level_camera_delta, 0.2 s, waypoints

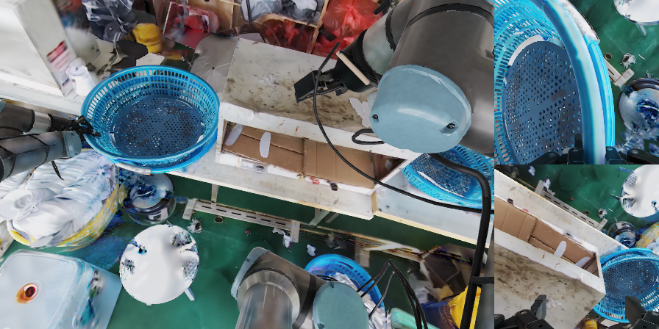R 186 329 398, -15 87 46, -94 2 -35, 88. L -473 820 620, 52 76 40, -60 65 -46, 17. Camera 1703, 11 83 55, 99 -13 0

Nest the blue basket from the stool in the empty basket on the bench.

L501504501500500500484
